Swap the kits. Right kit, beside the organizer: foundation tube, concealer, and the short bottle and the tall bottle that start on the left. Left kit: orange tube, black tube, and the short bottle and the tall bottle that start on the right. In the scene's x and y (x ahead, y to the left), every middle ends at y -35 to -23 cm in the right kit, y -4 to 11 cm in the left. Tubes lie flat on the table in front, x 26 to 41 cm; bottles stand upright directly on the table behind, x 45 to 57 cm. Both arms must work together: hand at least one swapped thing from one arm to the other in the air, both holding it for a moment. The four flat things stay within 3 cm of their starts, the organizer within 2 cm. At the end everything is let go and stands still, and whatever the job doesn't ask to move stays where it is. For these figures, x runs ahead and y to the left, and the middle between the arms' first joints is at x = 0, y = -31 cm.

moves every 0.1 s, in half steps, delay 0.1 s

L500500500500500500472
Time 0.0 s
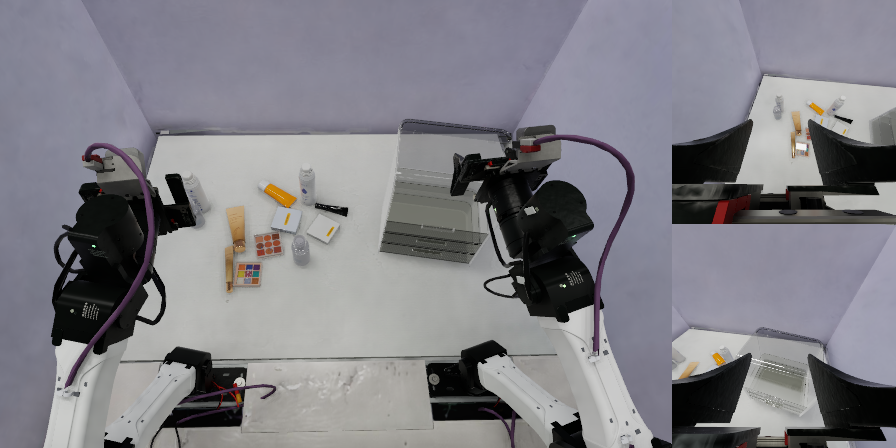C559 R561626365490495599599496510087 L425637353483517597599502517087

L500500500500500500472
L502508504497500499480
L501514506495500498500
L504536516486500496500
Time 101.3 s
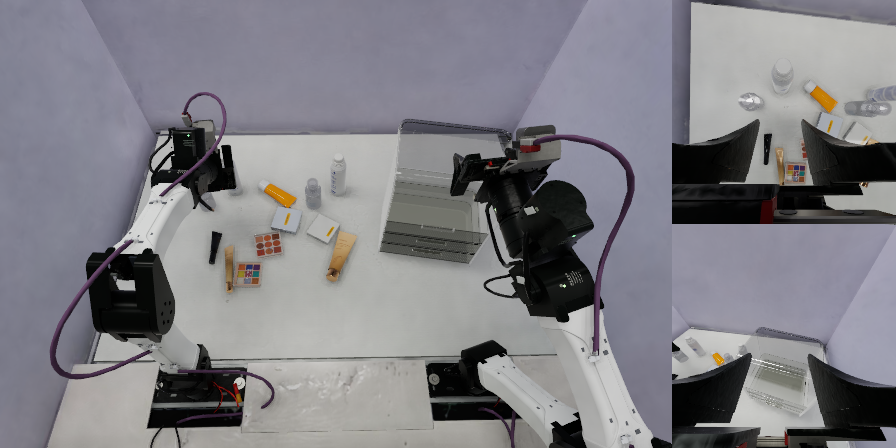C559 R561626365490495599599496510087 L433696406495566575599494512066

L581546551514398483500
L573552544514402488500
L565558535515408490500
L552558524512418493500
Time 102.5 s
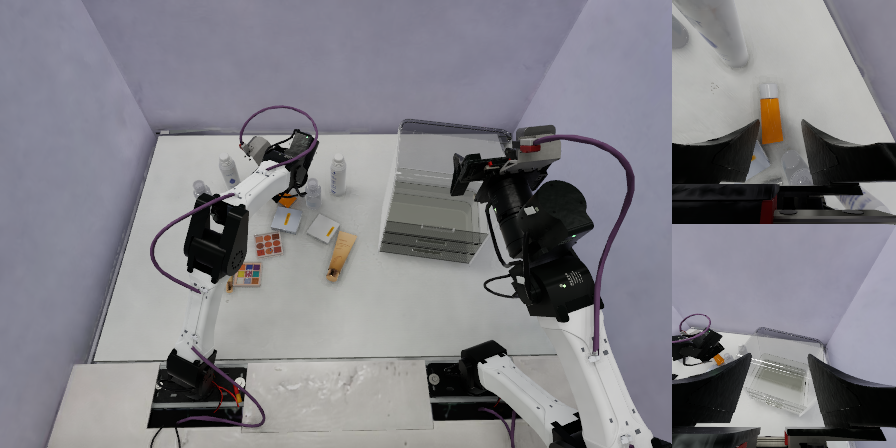C559 R561626365490495599599496510087 L462720423453566558560476576066

L489490483501492513500
L490490482501492513500
L491492484501494513500
L491492484501494513500
L491492484499494514500
L491492484499494514500
L491490484501494513500
L491490484501494513500
L491490484499494514500
L491492484499494514500
L491490484501494513500
L491490484501494513500
L491490484501494513500
L491492484501494513500
L491490484501494513500
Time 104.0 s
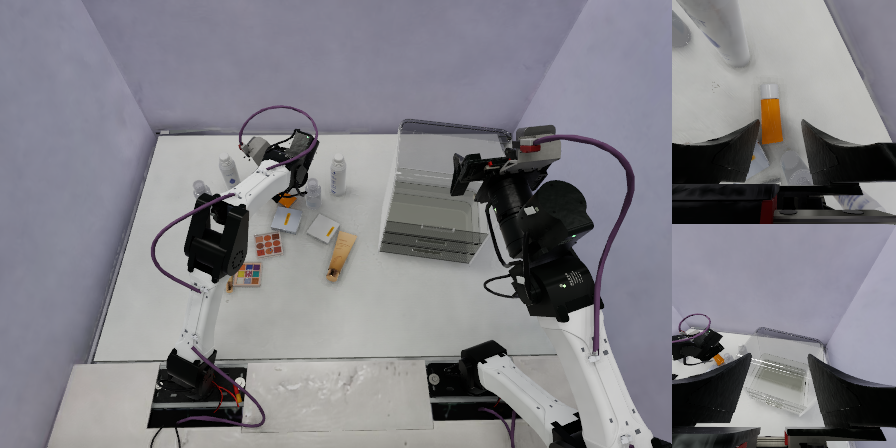C559 R561626365490495599599496510087 L461719423452566558559475577066

L491492484500494512500
L490494485499494510500
L488494486499494510500
L489494488499494510500
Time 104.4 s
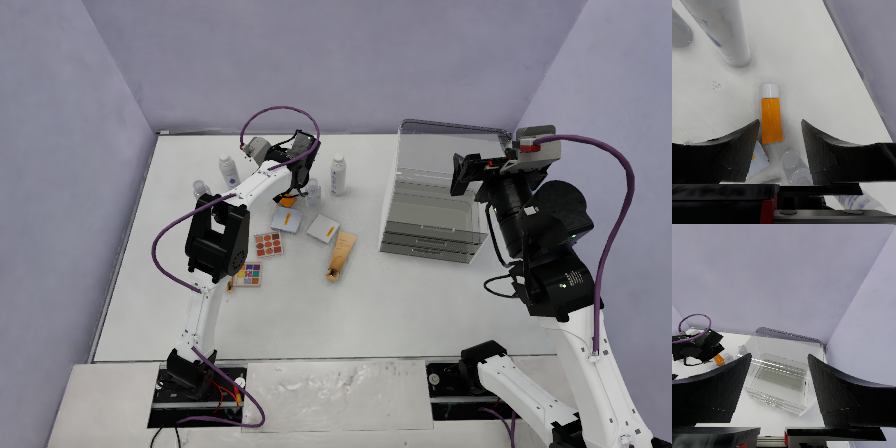C559 R561626365490495599599496510087 L462719423451565558559476577066

L491492487499494510500
L489492488499494510500
L490492490499494510500
L491492491500496509500
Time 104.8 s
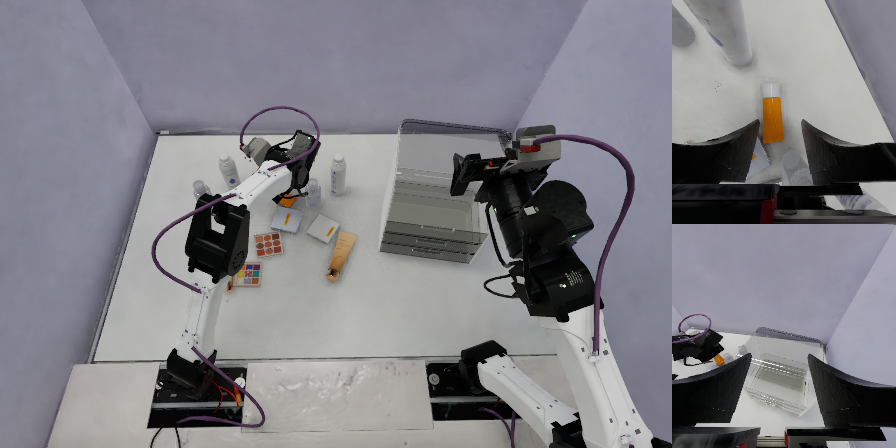C559 R561626365490495599599496510087 L461719422451566557558476578066

L491490491501496511500
L491492491501496511500
L491492491500496509500
L492492493500496509489
L493492492500496509489
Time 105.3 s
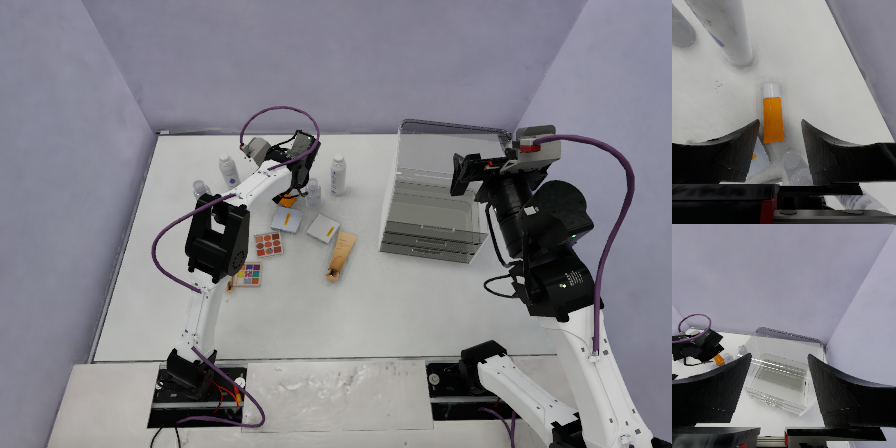C559 R561626365490495599599496510087 L461719422450566557558477578064

L492494493499496510492
L490498494497494511500
L486506496491494512500
L483516498483494514500
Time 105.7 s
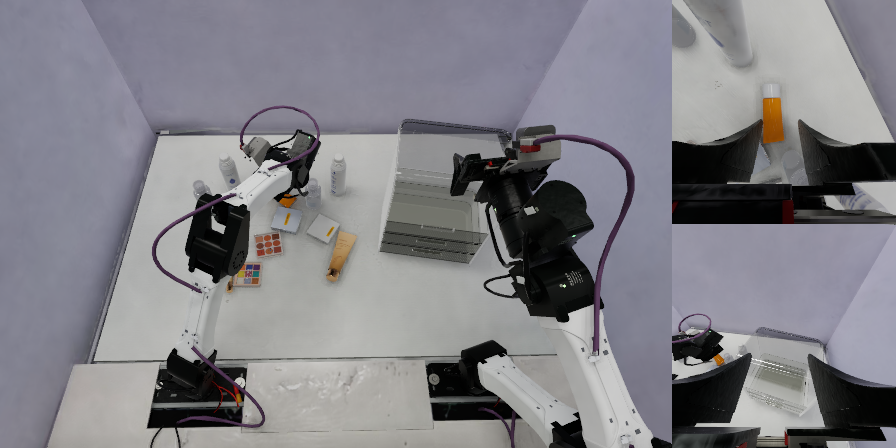C559 R561626365490495599599496510087 L461719423450566557558477578055

L477526496476494515500
L473532492470494516500
L467532486469494515500
L464530484469494515500
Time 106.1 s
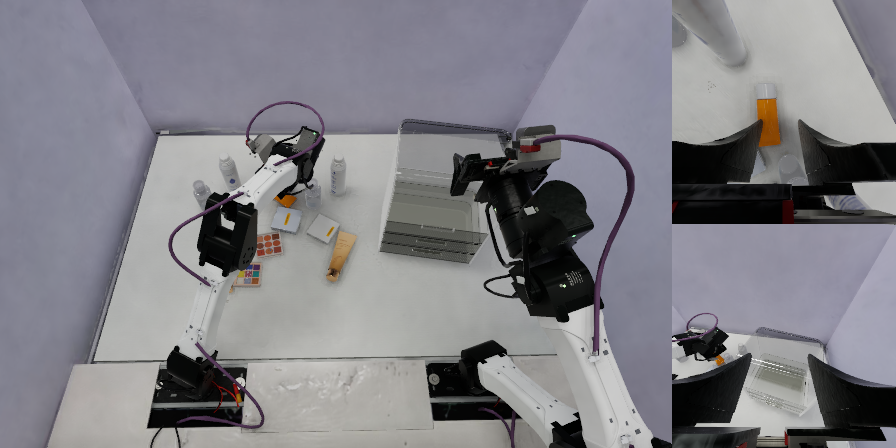C559 R561626365490495599599496510087 L463722425448567553559483579055

L462532480473494513500
L464532481475496512500
L469534481480496509500
L472532486483498507500
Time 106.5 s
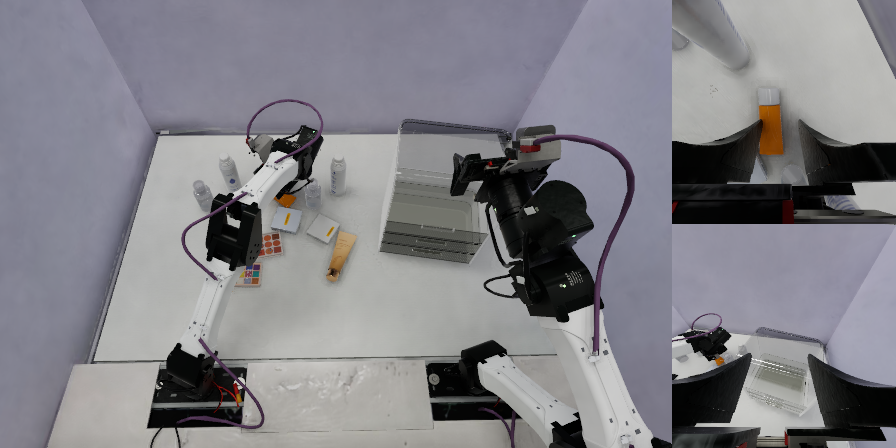C559 R561626365490495599599496510087 L460727427445570545557492582055

L474530487486498508500
L477530488488500507500
L483524489489500506500
L485514490491500505500
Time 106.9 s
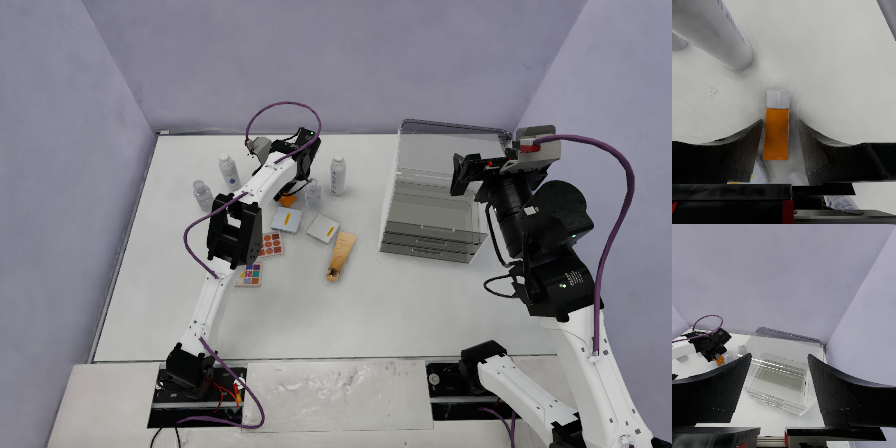C559 R561626365490495599599496510087 L458730426444571543557496582055

L485510490493500504500
L484510488492500507500
L484510488492498507500
L483510486492498507500
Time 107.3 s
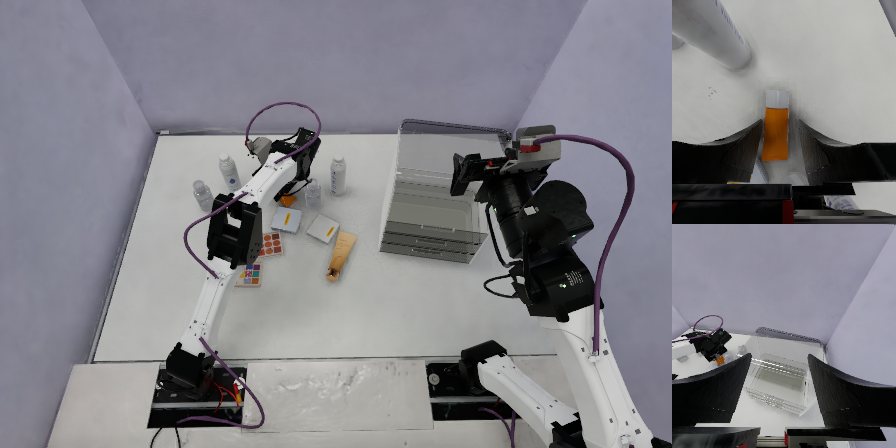C559 R561626365490495599599496510087 L458730427445571543557495582055

L483508486492498507500
L483508486492498507500
L483508486492498507500
L483508486492498507500
L483508486492498507500
L483508486492498507500
L485506490494498506500
L489504492496500505500
L494498497
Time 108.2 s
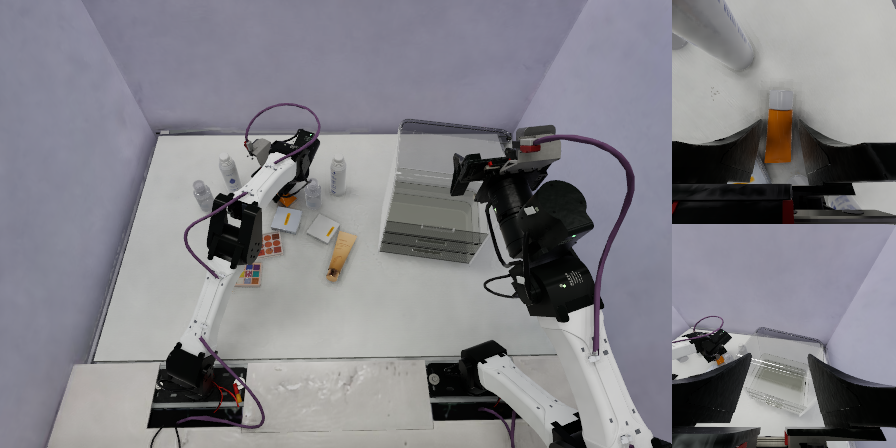C559 R561626365490495599599496510087 L457732426444572541557497582055

L496496497
L496498497
L496496497
L496498497
L495498496
L495498496
L495498496
L495496496
L496496497
L496496497
L496496497499500503460
L496496497499500503460
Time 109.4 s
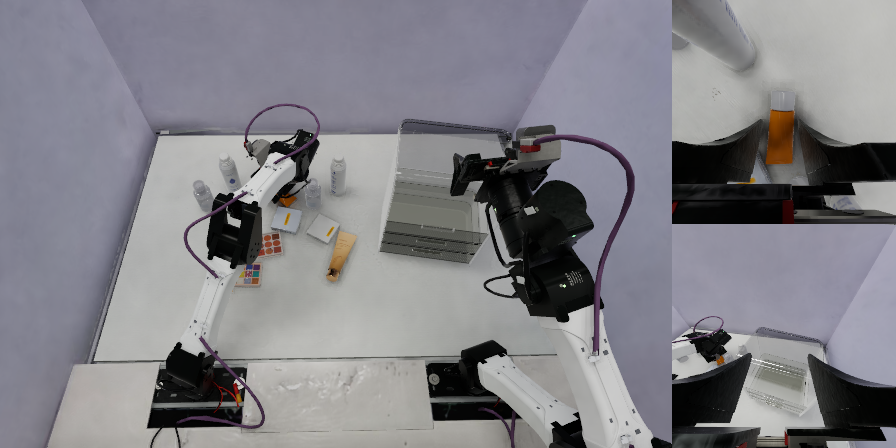C559 R561626365490495599599496510087 L457732426443572540557498582049

L496496497499500503460
L497496499501500502468
L498496501501500502468
L498494501501500502468
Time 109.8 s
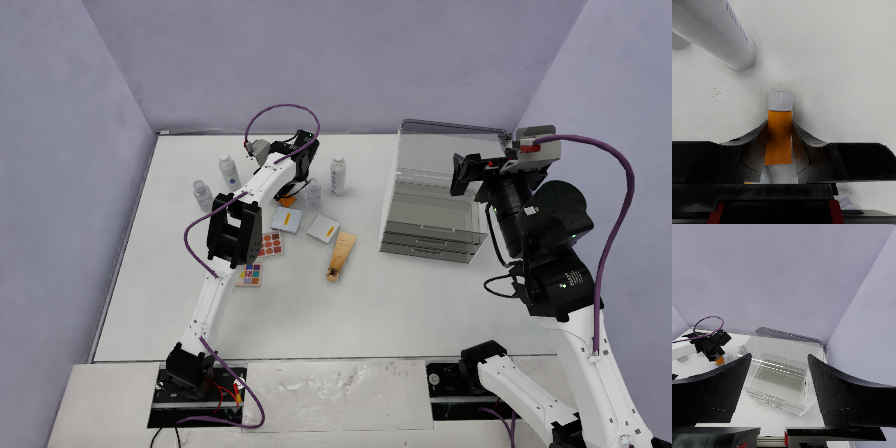C559 R561626365490495599599496510087 L457732425443572540557499582033

L498494501
L498496501
L498494501
L498494501
L498496501
L498496501
L498494501
L498494501
L498494501
L498494501
L498494501
L498496501
L498496501
L498496501
L498496501
L498494501
L498496501
L498496501
L498496501
L498496501
L498496501
L498496501
L498496501
L498496501
L498496501
L499484503504500503490
L500472504505500502490
L498456505507500501490
L499442507509500500490
L499422507511500499490
L501402506511502499490
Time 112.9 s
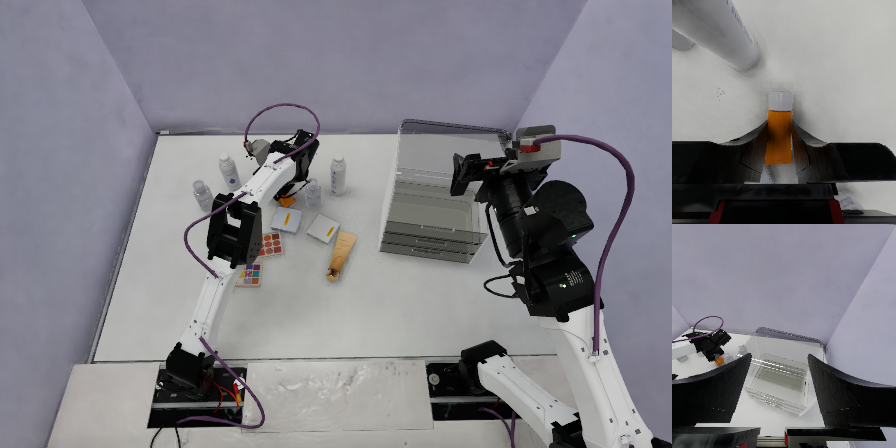C559 R561626365490495599599496510087 L456731425443572539557500582033

L493390492511504499490
L484384479511508499490
L472394458509514500490
L467398448511518499490
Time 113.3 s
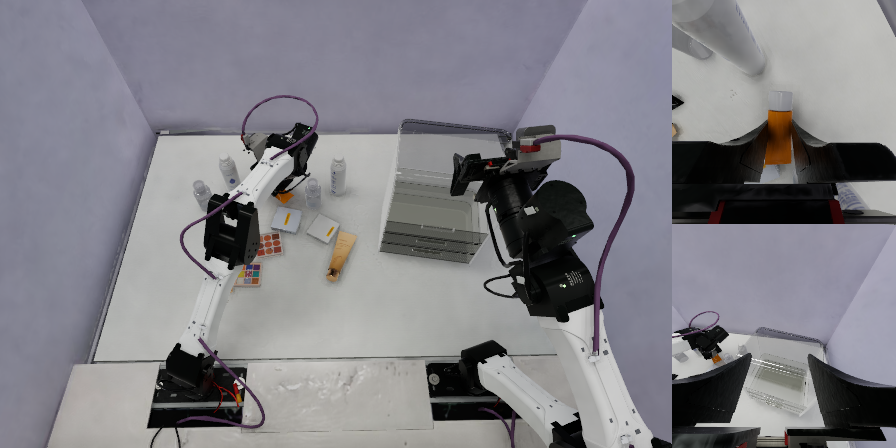C559 R561626365490495599599496510087 L455724422443572539558502581033

L462410448516522496490
L463426450518526492490
L459446443518534492490
L459458438518538490490
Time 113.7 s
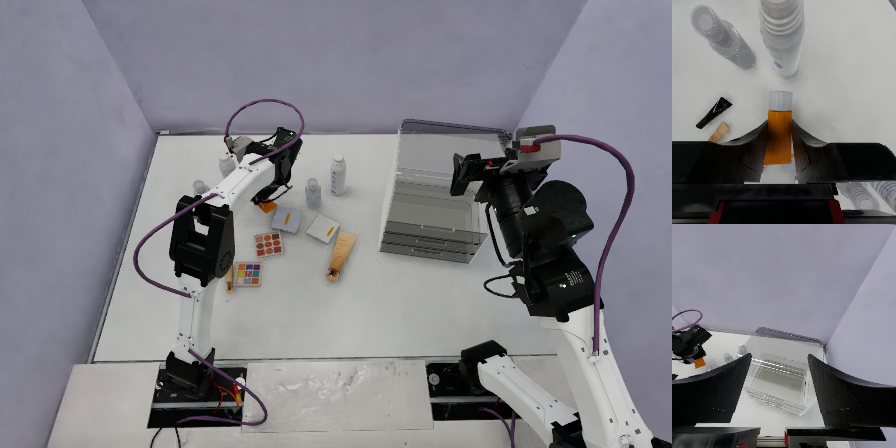C559 R561626365490495599599496510087 L446715408444571542565506576033

L455466436517546489490
L453468439518552488490
L445478441518562488490
L440486444517570489490
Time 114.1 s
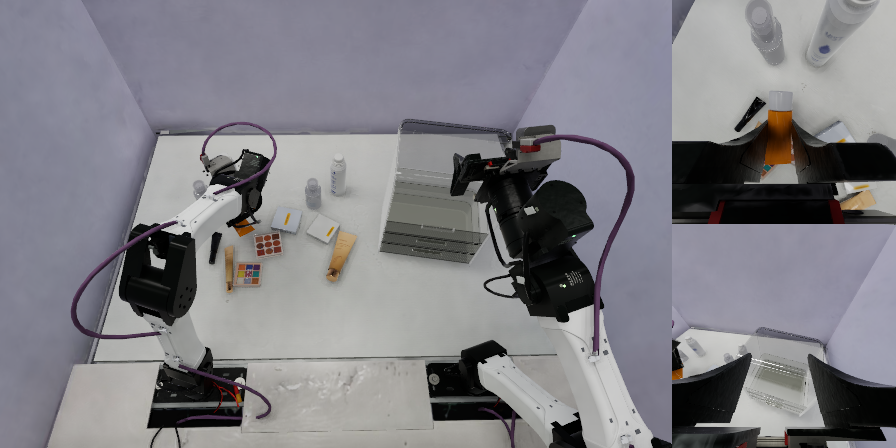C559 R561626365490495599599496510087 L434714391453573550577507563033

L436502462515578490490
L437512480516584491490
L447526507517584493490
L455534522519584494490
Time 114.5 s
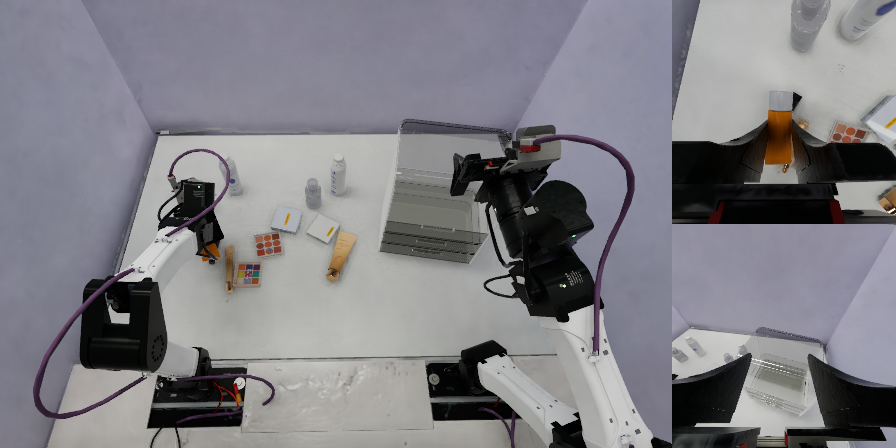C559 R561626365490495599599496510087 L417719377469576557590505543033

L474532540521578493490
L483532548522570495490
L499530548522556495490
L513526543521546497490
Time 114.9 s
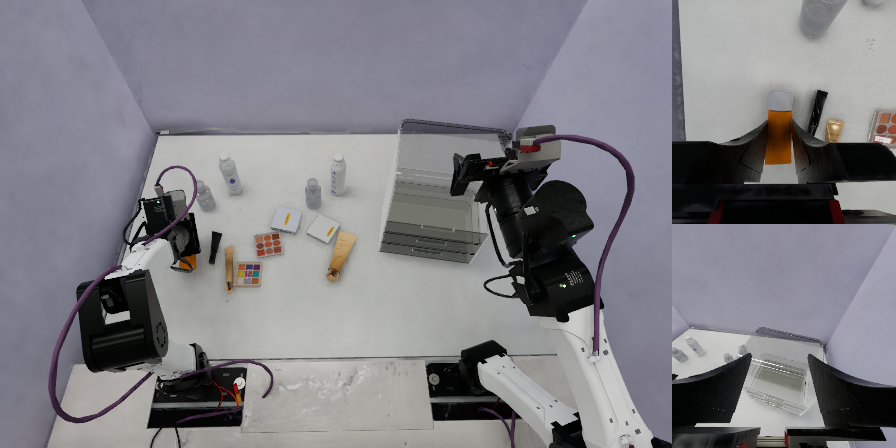C559 R561626365490495599599496510087 L407727375487578561598502519033

L520512537523534496490
L522504536523524496490
L518496533523518496490
L517498527519514497490
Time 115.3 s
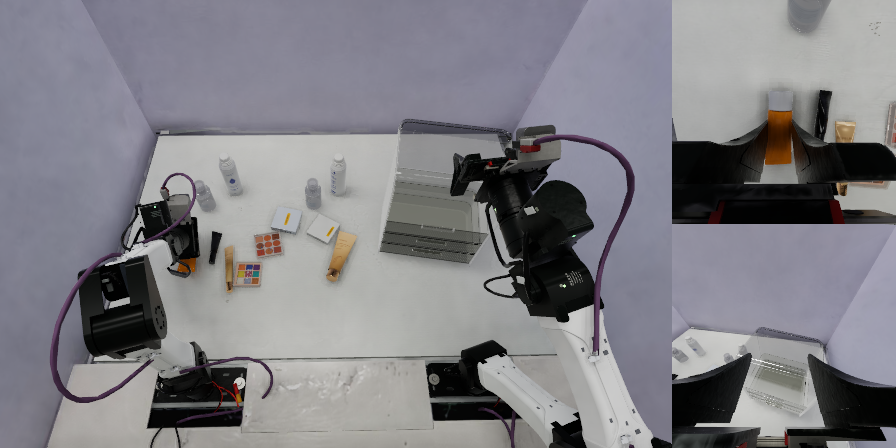C559 R561626365490495599599496510087 L407732377494577564600502507033

L518496520516512496490
L519496517515512494490
L519496514512510493490
L519496514512510493490
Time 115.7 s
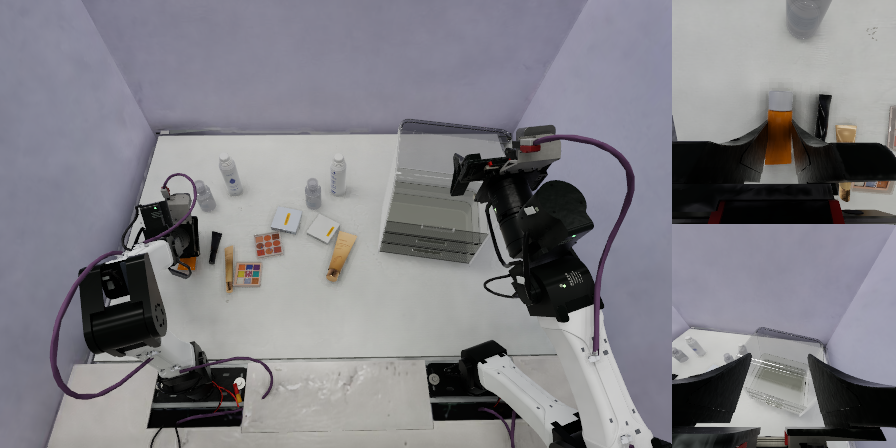C559 R561626365490495599599496510087 L407732378494575565600502506033

L518496513512510493490
L518496513512510493490
L518496513512510493490
L518496513512510493490
L518496513512510493490
L517496514511510494490
L515496510507508496490
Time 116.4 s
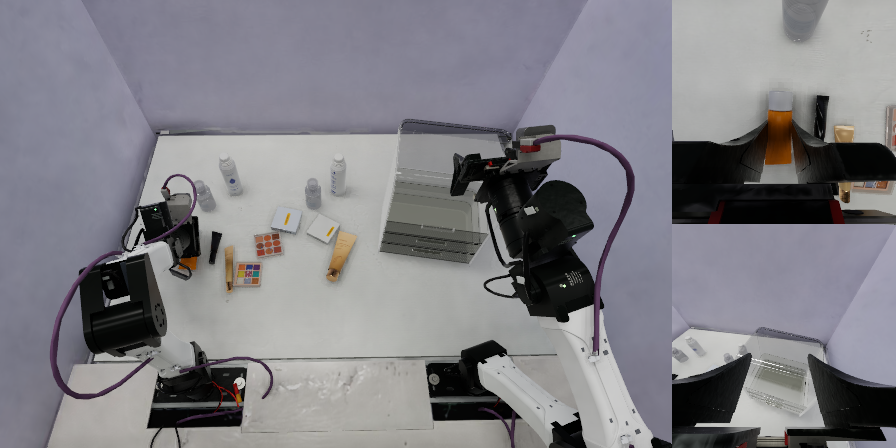C559 R561626365490495599599496510087 L408732379496574567600501505033

L509496509505506497490
L506496506
L506496506
L503496505
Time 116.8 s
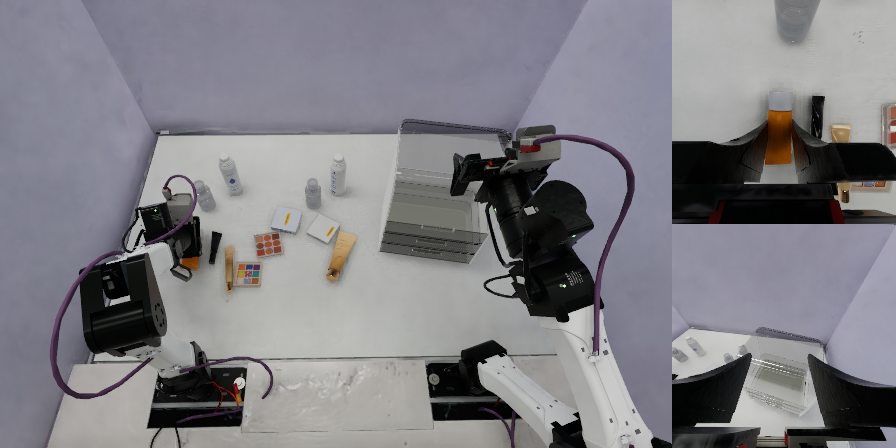C559 R561626365490495599599496510087 L409732379499573568600499503033

L503496505
L503496505
L503496505
L503496505
L503496505
L502496504
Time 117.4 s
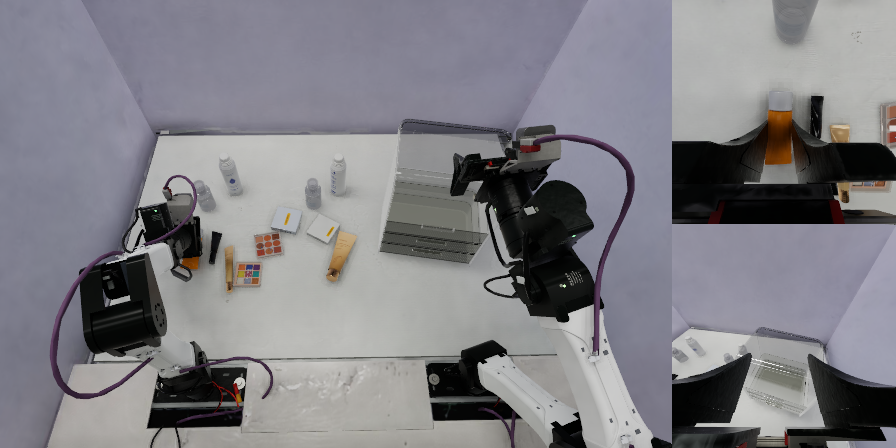C559 R561626365490495599599496510087 L409732379499573569600499502033

L500496504
L500496504
L499496503
L499496503
L499496503501500502519
L499496503501500502519
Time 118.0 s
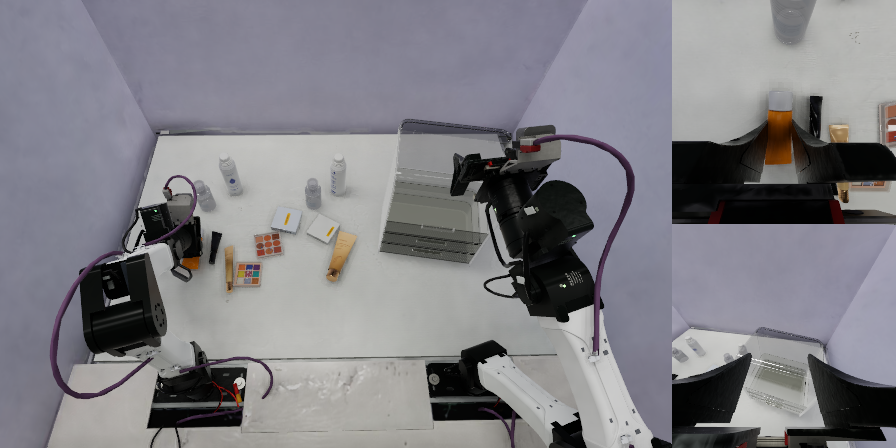C559 R561626365490495599599496510087 L409732379500572569600499501033

L499496503501500502518
L499496503
L499498503
L499498503
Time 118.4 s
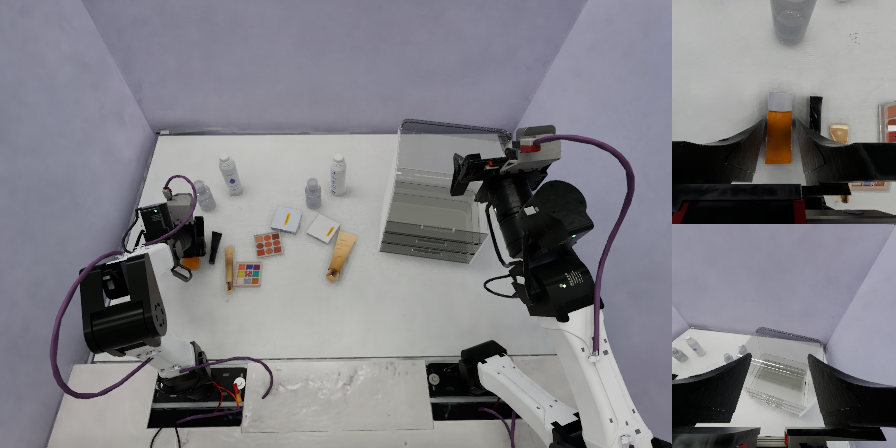C559 R561626365490495599599496510087 L409732380500572569600499501050

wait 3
L499490503503500501500
L498482505505498502500
L497472504508500502500
L499462503508500502500
L499446494508500502500
L498436485505498502500
L505426472498498501500
L507422464490498499500
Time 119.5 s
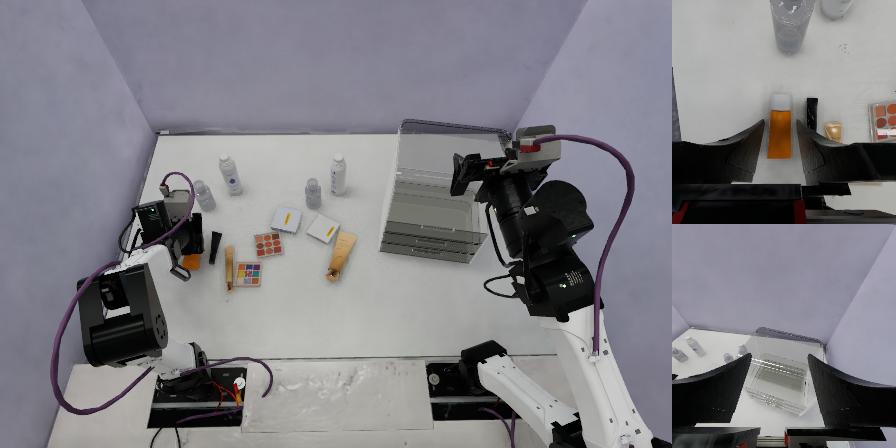C559 R561626365490495599599496510087 L409726379499569572600500501050

L522436465470496496500
L535452472452494497500
L554484470429492496500
L574514459409488493500
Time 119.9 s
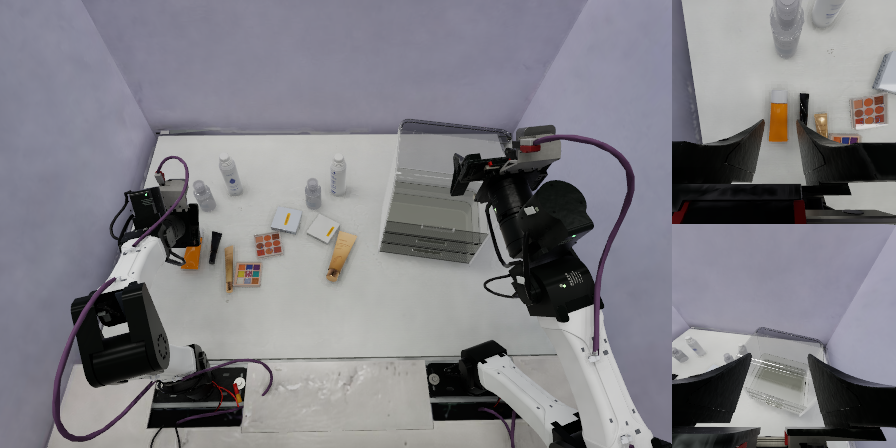C559 R561626365490495599599496510087 L412715379499575566600500501050

L575536445396482494500
L569534435392478495500
L560522430401478498500
L553510430409480500500
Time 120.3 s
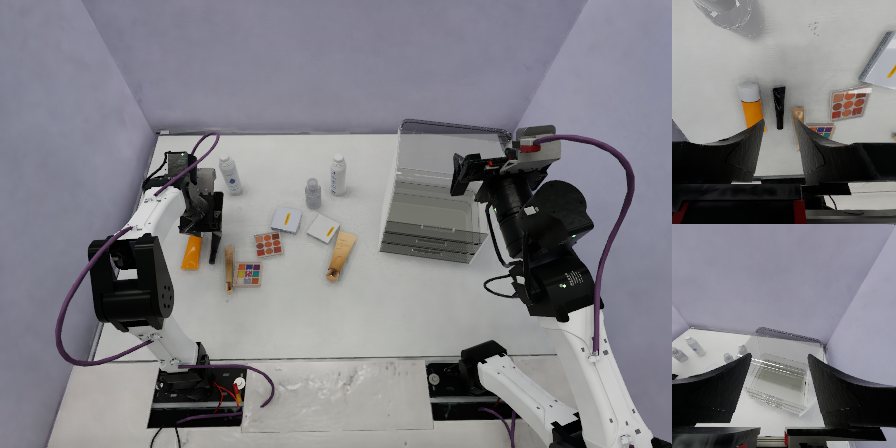C559 R561626365490495599599496510087 L424720381503595530600497502050

L541498429424482503500
L533490436436486504500
L521482443452488504500
L514478451462490505500
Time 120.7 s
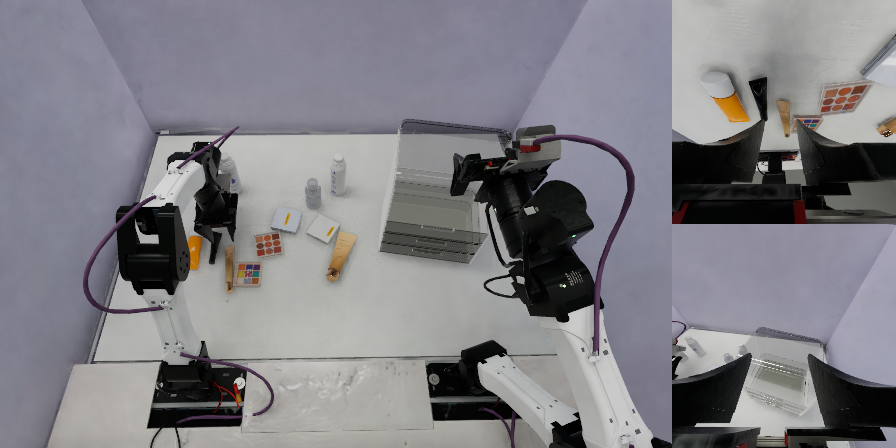C559 R561626365490495599599496510087 L431723378503600500600497507050

L508478457473492506500
L506478465480494504500
L505480468484494504500
L503482473487494505500
